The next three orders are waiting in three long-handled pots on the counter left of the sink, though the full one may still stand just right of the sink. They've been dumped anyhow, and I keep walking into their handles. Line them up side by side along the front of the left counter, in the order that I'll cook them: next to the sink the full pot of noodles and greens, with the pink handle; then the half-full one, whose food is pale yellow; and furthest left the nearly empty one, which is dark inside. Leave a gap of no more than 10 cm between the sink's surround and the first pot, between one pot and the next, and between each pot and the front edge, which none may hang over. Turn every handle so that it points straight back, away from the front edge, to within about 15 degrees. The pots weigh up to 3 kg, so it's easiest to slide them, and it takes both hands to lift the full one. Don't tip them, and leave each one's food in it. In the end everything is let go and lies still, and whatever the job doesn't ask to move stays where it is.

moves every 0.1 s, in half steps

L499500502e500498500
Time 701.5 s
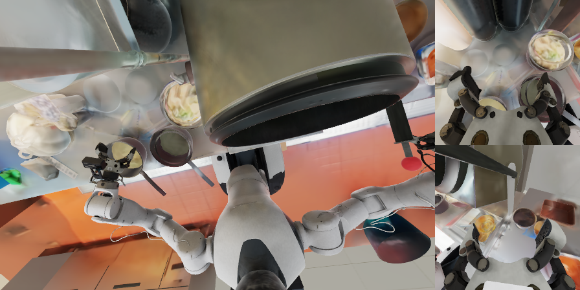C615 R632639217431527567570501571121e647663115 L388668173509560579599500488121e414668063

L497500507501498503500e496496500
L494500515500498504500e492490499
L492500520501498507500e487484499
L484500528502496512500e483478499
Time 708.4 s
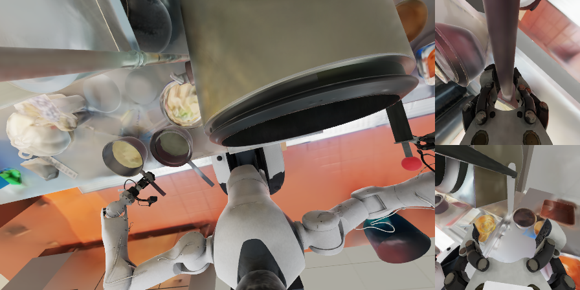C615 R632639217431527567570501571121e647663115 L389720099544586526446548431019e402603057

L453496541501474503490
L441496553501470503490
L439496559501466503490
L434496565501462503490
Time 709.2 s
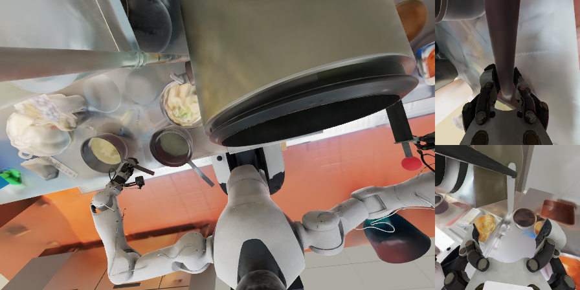C615 R632639217431527567570501571121e647663115 L369721121528587542482547414020e399614058

L439492574503462503490
L447492575503462503490
L451490577504462502490
L464490580504462502490
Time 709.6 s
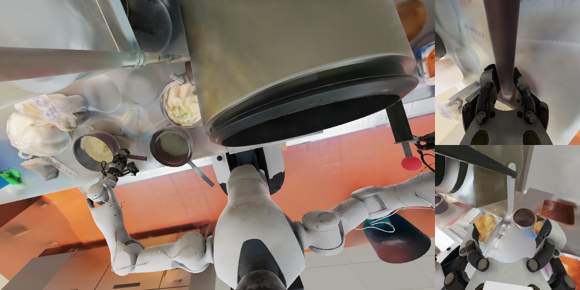C615 R632639217431527567570501571121e647663115 L359721137513587548509547412020e398624060

L474490582504462502490
L496488587504464502490
L512488592504464500490
L532486596504468500490
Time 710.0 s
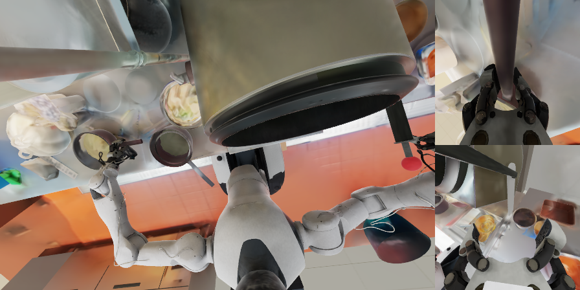C615 R632639217431527567570501571121e647663115 L358722152497587548533546418020e398631063

L545486599504470500490
L555486601505476498490
L556486599505480498490
L552486600506482500490
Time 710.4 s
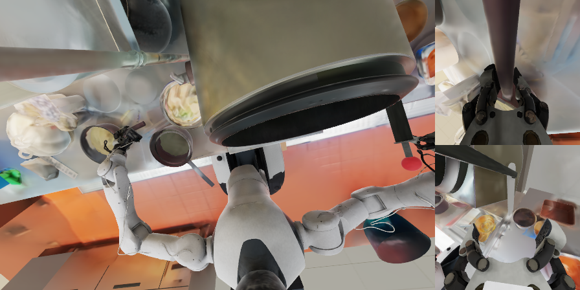C615 R632639217431527567570501571121e647663115 L368722170488587547548547426020e399642070

L552486600506486500490
L550486599505486498490
L548486598505486498490
L546486597504486500490e519528579
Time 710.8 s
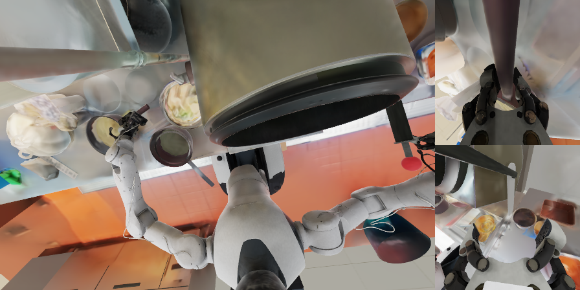C615 R632639217431527567570501571121e647663115 L377721187482587546556547432020e403652083

L548486598504488500490e522518583
L544486596503490499490
L545486595503490499490
L543486594504488500490
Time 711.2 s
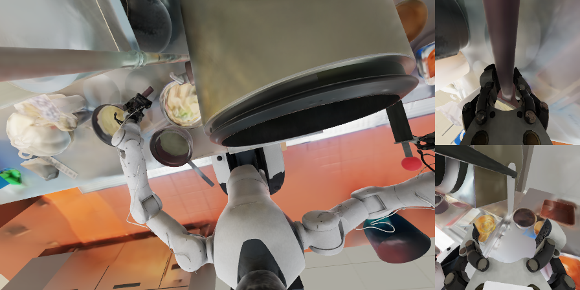C615 R632639217431527567570501571121e647663115 L386721205478587544562547437020e410657099

L545486595504490500490
L542488591503490499490
L540488586502492501490
L535490573502494501490e543478572
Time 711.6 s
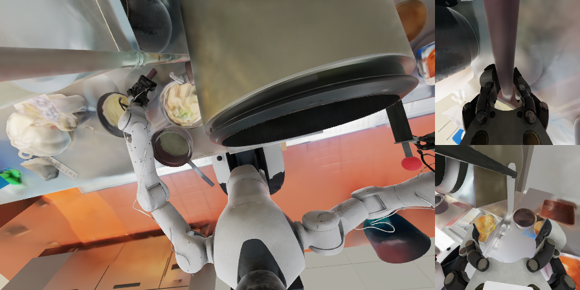C615 R632639217431527567570501571121e647663115 L394722221475587543566547442020e419657116

L530490562502494501490
L518492544
L516492535502498501490
L509492521503500499529
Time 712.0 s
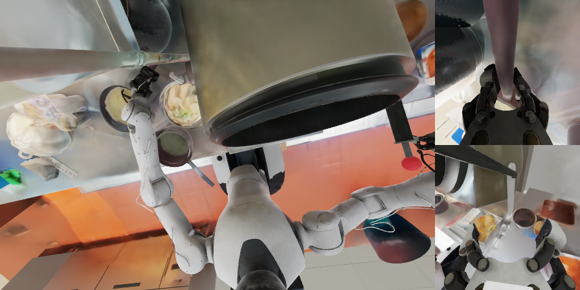C615 R632639217431527567570501571121e647663115 L398721228474587542568548444022e425654124

L505492513503502499529
L501494507502500501523
L500500500499500502506
hold
